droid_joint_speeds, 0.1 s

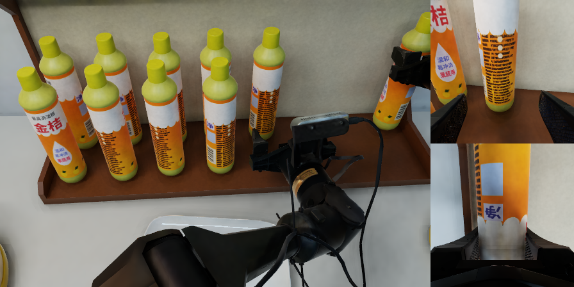R joints -8 115 -69 -22 -34 16, 572 -314 195, 98 11 -17, -11 99 1, 45. L joints -57 151 -119 -88 -66 62, 482 -79 93, 96 21 -17, 21 -98 -2, 77. Camera 22 32 550, 69 0 -72, -1 -100 -1

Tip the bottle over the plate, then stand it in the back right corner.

[0.00, 0.00, 0.00, 0.00, 0.00, 0.00, 1.00, 0.00, 0.00, 0.00, 0.00, 0.00, 0.00, 0.21]
